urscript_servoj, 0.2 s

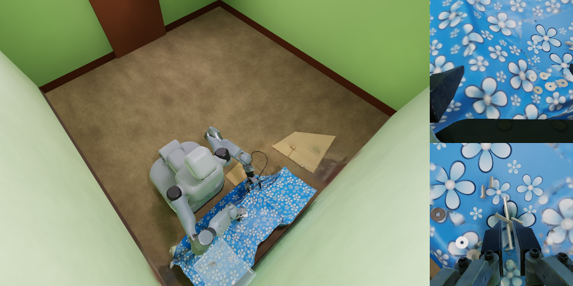R joints -140 -81 83 111 133 -20 37, 361 101 49, 21 27 -94, 80 -60 1, 12. L joints 121 -72 -71 -135 -26 29 34, 295 320 108, 77 -26 -59, -29 -96 4, 101. Camera 440 -253 1860, -36 31 -88, 66 76 0
servoj([-2.4488, -1.4108, 1.4539, 1.9345, 2.3150, -0.3420, 0.6507]) # right
rq_move(225) # right
servoj([2.1174, -1.2488, -1.2350, -2.3497, -0.4507, 0.5110, 0.5847]) # left
rq_move(0) # left

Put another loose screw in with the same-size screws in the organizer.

servoj([-2.4762, -1.4418, 1.4763, 1.9079, 2.3459, -0.3383, 0.6766]) # right
